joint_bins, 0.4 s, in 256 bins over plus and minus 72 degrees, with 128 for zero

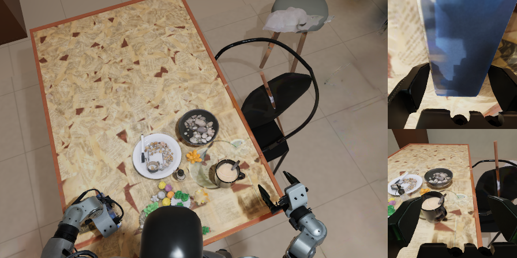R joints -6 -24 -55 -35 16 51 72, 247 -259 218, 86 44 -25, 45 -89 -2, 82. L joints -14 73 -17 1 45 -37 -61, 200 287 17, 9 9 -99, -60 80 2, 69. Camera -2 -27 1080, 44 0 -90, -1 -100 0

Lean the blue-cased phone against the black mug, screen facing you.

122 122 148 129 125 94 138 232 135 145 141 116 105 127 119 174
